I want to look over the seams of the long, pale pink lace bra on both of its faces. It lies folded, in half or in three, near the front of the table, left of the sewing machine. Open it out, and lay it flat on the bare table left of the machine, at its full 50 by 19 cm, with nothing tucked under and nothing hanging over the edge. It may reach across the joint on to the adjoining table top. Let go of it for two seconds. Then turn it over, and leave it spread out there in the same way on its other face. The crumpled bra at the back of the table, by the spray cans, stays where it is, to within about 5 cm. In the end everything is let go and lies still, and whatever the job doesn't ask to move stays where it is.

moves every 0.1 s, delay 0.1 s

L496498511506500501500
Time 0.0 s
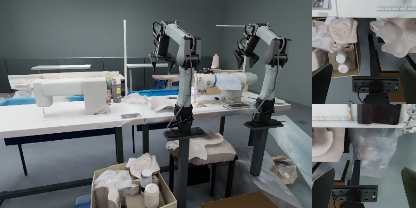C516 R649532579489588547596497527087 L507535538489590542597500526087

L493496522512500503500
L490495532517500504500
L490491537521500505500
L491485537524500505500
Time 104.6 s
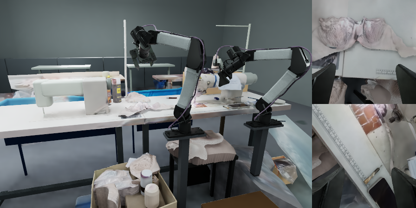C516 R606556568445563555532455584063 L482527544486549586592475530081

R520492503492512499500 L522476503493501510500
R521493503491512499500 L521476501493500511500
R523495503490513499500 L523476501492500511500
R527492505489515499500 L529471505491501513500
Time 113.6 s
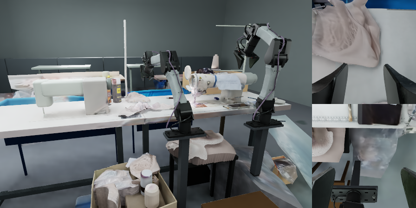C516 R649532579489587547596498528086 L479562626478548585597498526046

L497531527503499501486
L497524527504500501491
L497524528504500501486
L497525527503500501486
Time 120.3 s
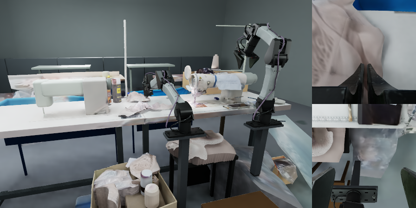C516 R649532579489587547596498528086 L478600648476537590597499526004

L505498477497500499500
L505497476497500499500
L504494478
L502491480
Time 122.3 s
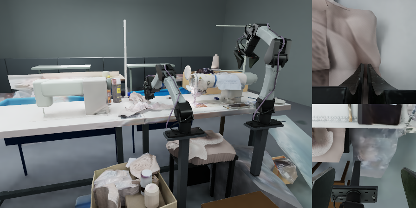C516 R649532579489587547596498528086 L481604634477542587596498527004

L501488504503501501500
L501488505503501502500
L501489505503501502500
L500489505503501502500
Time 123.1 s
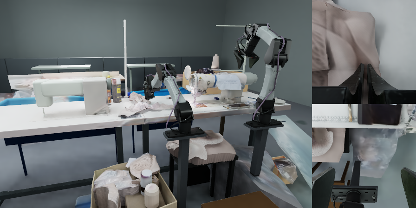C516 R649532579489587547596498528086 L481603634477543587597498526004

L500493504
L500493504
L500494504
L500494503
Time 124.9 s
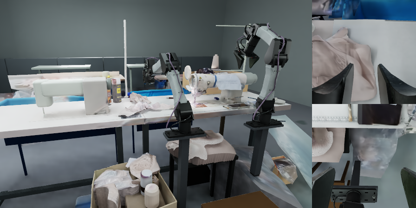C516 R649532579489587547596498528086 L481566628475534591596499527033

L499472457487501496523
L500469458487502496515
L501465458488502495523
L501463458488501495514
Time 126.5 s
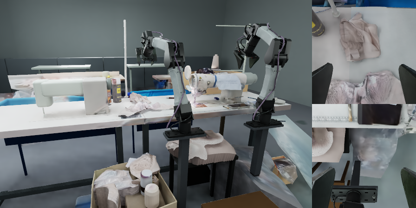C516 R649532579489587547596498528086 L479529601478548585597499526086

L498511504
L498507503
L499503502
hold
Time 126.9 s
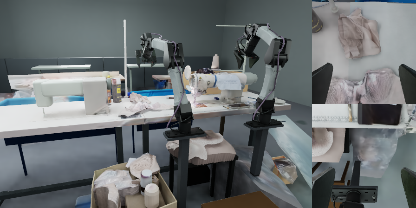C516 R649532579489587547596498528086 L479533602479550584597498526086

hold
hold
L500498500
hold
hold
L500498500
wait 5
L498513502498498500484
L497529504495497498484
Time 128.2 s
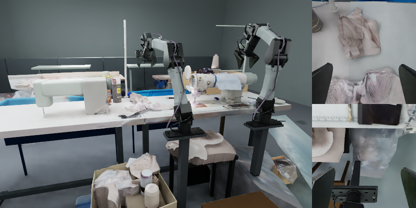C516 R649532579489587547596498528086 L479533602479550584597498526084

L495543505492496497490
L495535505493496498500
L494539506493495499484
L493541506492494499484
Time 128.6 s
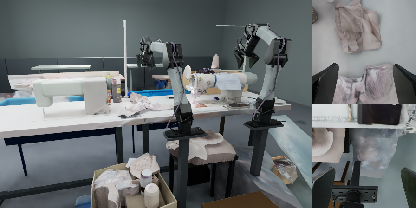C516 R649532579489587547596498528086 L479542602480556580596496527068

L492548506491493498490
L493538506493494499500
L495541506492494498484
L496542507492493498484
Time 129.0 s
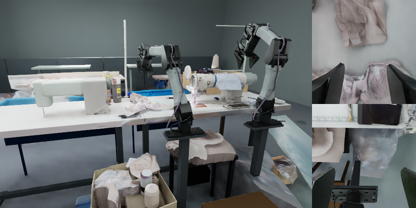C516 R649532579489587547596498528086 L476553603479563575595496530053

L496547508492493498489
L498539506493494499500
L498541505492494499483
L497541506492494499483
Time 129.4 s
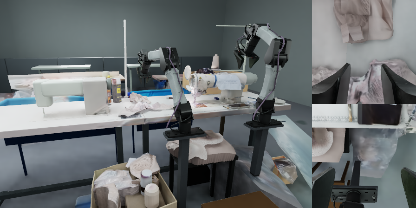C516 R649532579489587547596498528086 L475565604478569569594496534036

L497548507491493498490
L498538506493494498500
L498537506493494499485
L498534507493494500485
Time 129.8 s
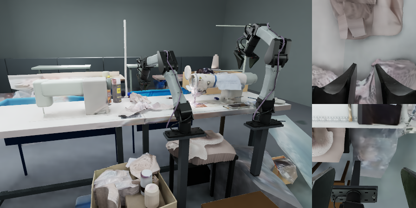C516 R649532579489587547596498528086 L474578605478575562593496537020

L497539509492494499491
L498530508494495500500
L499533505494495500500
L500534503495496501500
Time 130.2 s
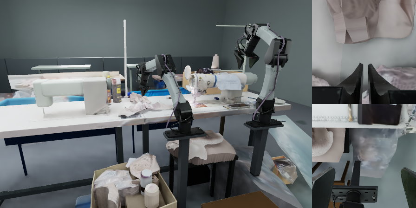C516 R649532579489587547596498528086 L473589606478579557592496540006

L500541505496496501500
L501535504496497501500
L502534502496497500500
L503529501497497501500
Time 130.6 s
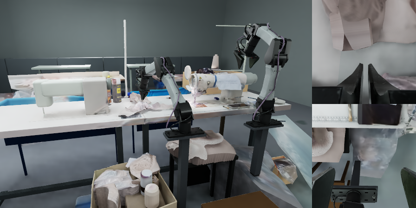C516 R649532579489587547596498528086 L472597607478581555591497541006

L500527503498498502500
L498528504499498502500
L493524508500498502500
L490520509500498502500
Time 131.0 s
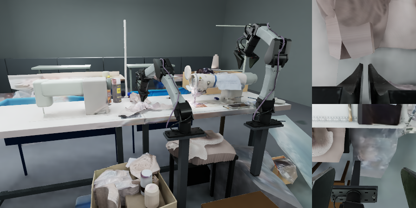C516 R649532579489587547596498528086 L471602609478580556591497541006

L488515510501498503500
L487506512502498503500
L485499512503498504500
L487498510503498504500
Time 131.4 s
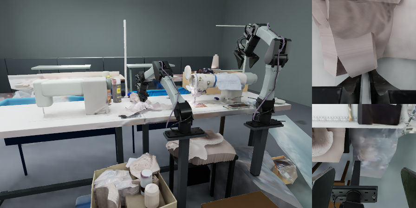C516 R649532579489587547596498528086 L470606611477580556591497541006

L488502507502498503500
L488504506501498503500
L487504508501498503500
L486503508502498503500
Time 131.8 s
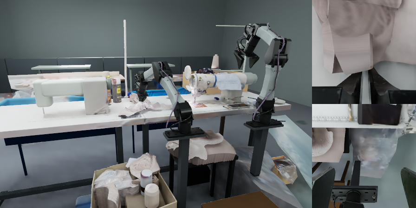C516 R649532579489587547596498528086 L468606613476578558591497542006

L488502506501499503500
L490502504501499503500
L493501504
L494502503
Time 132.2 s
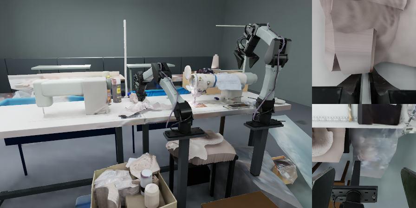C516 R649532579489587547596498528086 L466606614475577559590497543006

L495502503
L495502503
L495502502
L496501501
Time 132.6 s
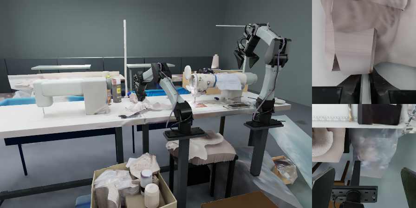C516 R649532579489587547596498528086 L466606615475577559591497542006

L497500500
L497500500
hold
hold
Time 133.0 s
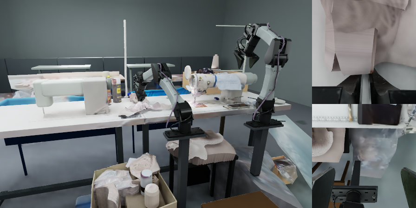C516 R649532579489587547596498528086 L465606615474576559591498542006

hold
hold
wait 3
L509488487
L517476474501501500500
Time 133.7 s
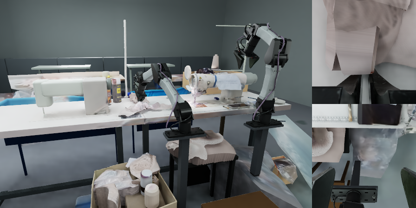C516 R649532579489587547596498528086 L465607615473576559590499543006

L519459464504504501500
L516442462506508502500
L509439466512510504500
L506445466515511505500
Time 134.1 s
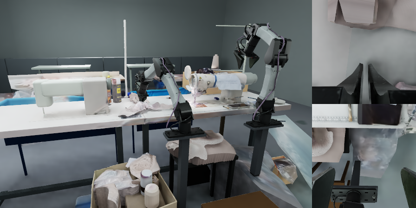C516 R649532579489587547596498528086 L469602604474577558591500541006

L509461469513511503500
L512475470512512503506
L515483469512512502506
L517487468511512502505
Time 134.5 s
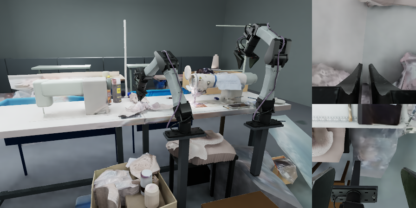C516 R649532579489587547596498528086 L468595591475571566593500536010

L516489483510510501500
L516493500509508502500
L519500509508507501500
L521508508506506500500
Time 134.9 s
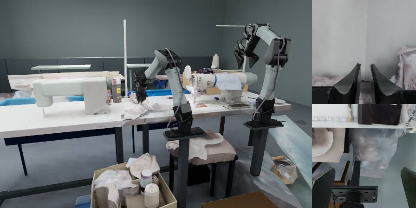C516 R649532579489587547596498528086 L469597584477567570595500532012

L523514508504505499500
L525520509503505498500
L525526508502505497500
L524530505501503497500
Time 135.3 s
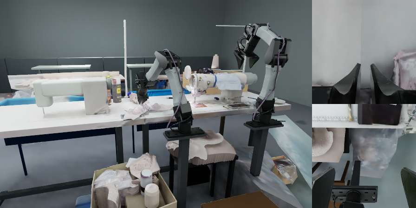C516 R649532579489587547596498528086 L471599587477564574596501529012

L522501498500503496508
L520470494500502496509
L520445488501501497514
L522426484501501497509
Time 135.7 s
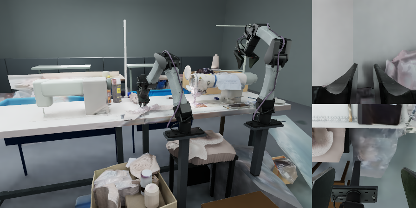C516 R649532579489587547596498528086 L473602587478565573596501528022

L523415481504501498512
L525417476504502498508
L528427469502502496512
L530435466500502495508
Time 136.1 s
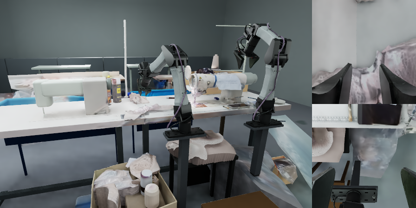C516 R649532579489587547596498528086 L476578583476560576596502528037

L532436466500502495512
L532435464500502495508
L531433463501502495512
L531433462501502495508
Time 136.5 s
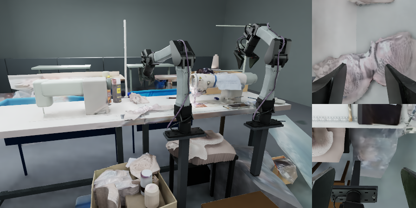C516 R649532579489587547596498528086 L480559576476559577596503528051

L532436461501503495512
L533439460501503494508
L534440459500503494512
L535440458500503494508
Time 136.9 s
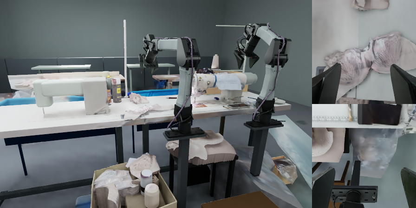C516 R649532579489587547596498528086 L484537568474556579596503529066

L536440458500504494512
L537442457500504494508
L537444456500504494513
L537448458499504493508
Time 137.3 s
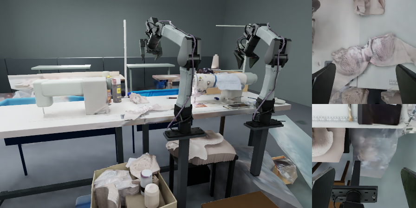C516 R649532579489587547596498528086 L488514559473552581595504530080

L530475469496504492505
L524502480493504491500
L520522487491504489500
L517518491494504491500
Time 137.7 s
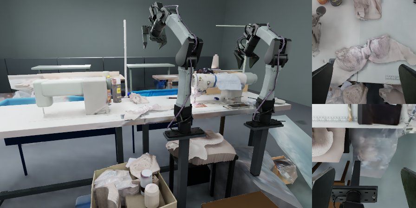C516 R649532579489587547596498528086 L492501552473550582595503530086

L516510493497504494500
L515506494498504495500
L513505494499503496500
L511503495500503497500
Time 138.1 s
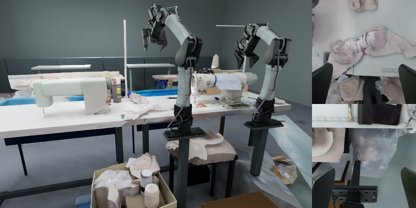C516 R649532579489587547596498528086 L494504551476555580596500528086

L508500496
L505496497
L502495498
L500498499
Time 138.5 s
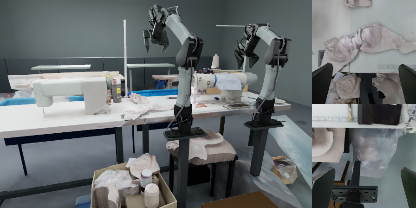C516 R649532579489587547596498528086 L497504550480555581597498526086

L498500501
L498500501
L498500501
L498500501
L498500501
L498500501
L498500501
L498500501
L498500501
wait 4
L492513499
L484526497502501500500
L480533496503503501500
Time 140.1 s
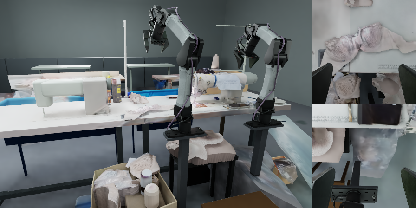C516 R649532579489587547596498528086 L495508549480557580596497527086

L487514499506504504500
L489507503509507507493
L487510503510508507493
L483521499509507506495
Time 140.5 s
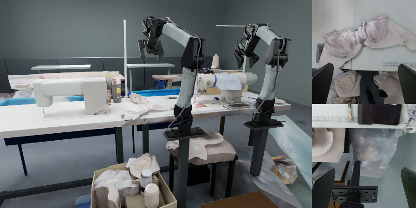C516 R649532579489587547596498528086 L489520547480558579596494528082

L488512502508506506500
L488511504508507506495
L487511503509508507495
L483520499508507506500
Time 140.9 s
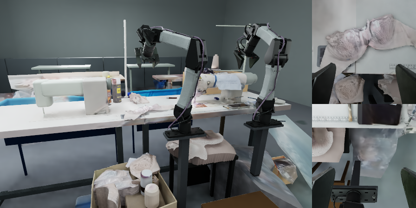C516 R649532579489587547596498528086 L484530545482555582596493526077

L488513501507507506500
L488513503507508507500
L487515503508508507500
L483524500507507506500
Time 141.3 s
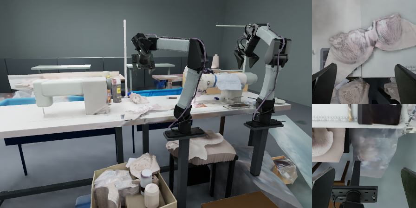C516 R649532579489587547596498528086 L478539544483551584597493523075

L488515501506506505500
L487514502506507506492
L484520503506508505492
L480533500505507503495
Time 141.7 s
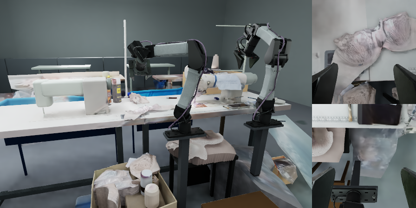C516 R649532579489587547596498528086 L473546542484547587598495521070

L485527502504506502500
L486525503505507503500
L484523503506507504500
L480531501506507504500
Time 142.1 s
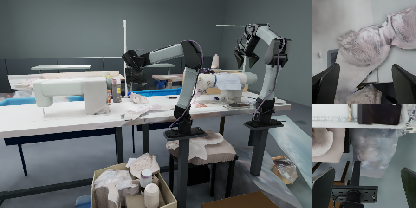C516 R649532579489587547596498528086 L468557541486545588598495519068

L486526501504506502500
L487526501504507503492
L485525501505507504492
L481534499505507503495
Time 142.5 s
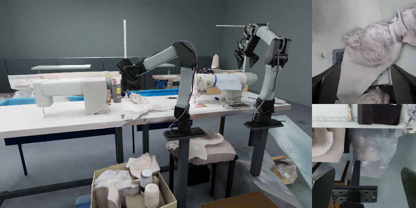C516 R649532579489587547596498528086 L462566539487542590599495516063

L487529500504506501500
L488528501505507502495
L487526501506507503495
L484532500505507503500
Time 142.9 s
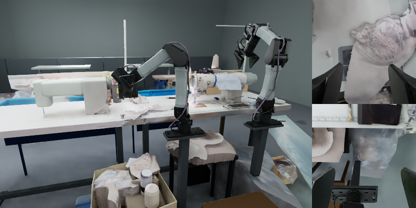C516 R649532579489587547596498528086 L456576538489539591599496514058

L489529499504506501500
L492524501504506501500
L493518502504506502500
L493518501504505501500
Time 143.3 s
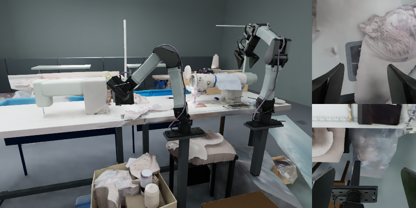C516 R649532579489587547596498528086 L451585537491537592599496511056

L494517501504505501500
L494512502504505501500
L495508502503505501500
L496507503503504501500
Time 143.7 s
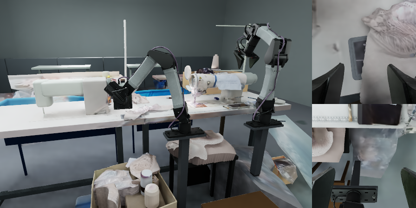C516 R649532579489587547596498528086 L449591536493536593599496509056

L495505503503504501500
L494504503503504501500
L494505503503504500500
L494502503503503501500
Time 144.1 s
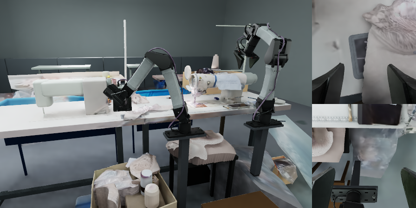C516 R649532579489587547596498528086 L448594536494535593600496508056

L496500503503503501500
L497498504503503501500
L499499504502503500500
L499499504502503499500
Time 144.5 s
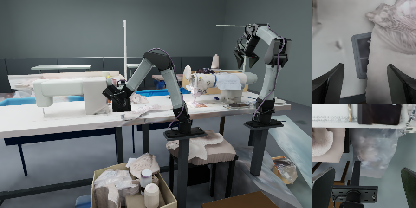C516 R649532579489587547596498528086 L447594536493534594600498508056

L500500503502503499500
L500500503502502499500
L502500502
hold
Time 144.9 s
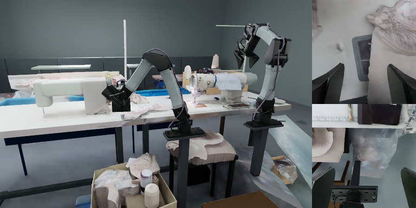C516 R649532579489587547596498528086 L447594536495533594600498506056

hold
hold
hold
hold
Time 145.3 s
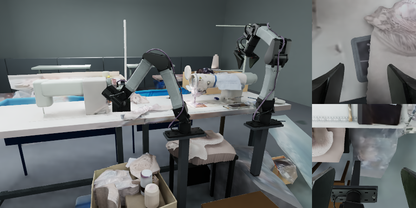C516 R649532579489587547596498528086 L447594536496532595600497506056

L502509497
L504517494
L504516495
L505519495
L507520496
L507523496
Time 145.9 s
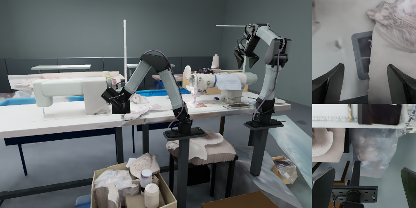C516 R649532579489587547596498528086 L446597536495532595600497506056

L507519496
L506515496
L505513497
L505514497
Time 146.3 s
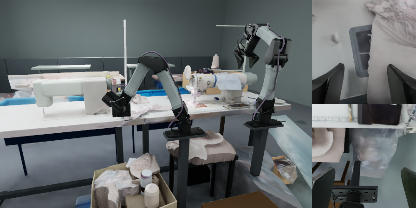C516 R649532579489587547596498528086 L447602536496532595600497506056

L506516496
L507516496
L507517496
L507516496
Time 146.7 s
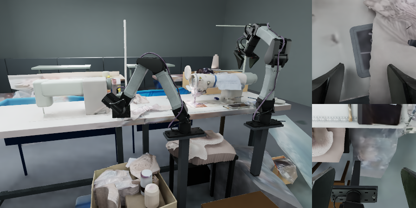C516 R649532579489587547596498528086 L446603536496531595600498505056

L507516496497499499500
L507516495497499498460
L507516495496499498460
L506517494496498498460
